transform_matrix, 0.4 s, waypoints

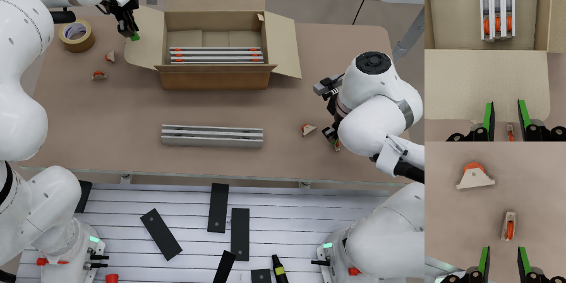R 290 -358 74, 0 -10 -100, 51 -85 8, 36. L 546 244 197, 3 -18 -98, -99 -16 0, 31. Camera -196 -9 1026, 43 1 -90, 4 -100 0
right matrix: 0.859 0.512 0.000 0.290 0.510 -0.855 -0.098 -0.358 -0.050 0.084 -0.995 0.074; gripper: 0.036
left matrix: 0.154 -0.988 0.031 0.546 -0.970 -0.157 -0.184 0.244 0.186 -0.002 -0.982 0.197; gripper: 0.031

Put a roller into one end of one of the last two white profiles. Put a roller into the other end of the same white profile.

right matrix: 0.938 0.342 -0.054 0.282 0.341 -0.940 -0.018 -0.373 -0.057 -0.002 -0.998 0.049
left matrix: 0.160 -0.987 0.033 0.532 -0.959 -0.163 -0.230 0.320 0.233 0.005 -0.973 0.193; gripper: 0.032
